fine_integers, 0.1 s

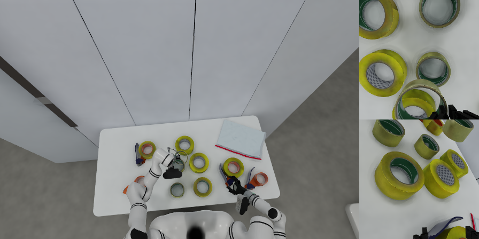R 243 -254 109, 61 41 -68, 79 -23 57, 58. L 406 72 175, 27 -12 -96, 1 99 -13, 3. Camera 59 47 1397, 45 -2 -90, -8 -100 -2
24320,-25427,10923,20515,18644,12029,5832,40573,7232,17489,-154,28651,-1824,320

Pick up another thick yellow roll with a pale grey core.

25778,-21783,11528,15975,22375,11532,5702,40575,7227,17499,-156,28655,-1812,0
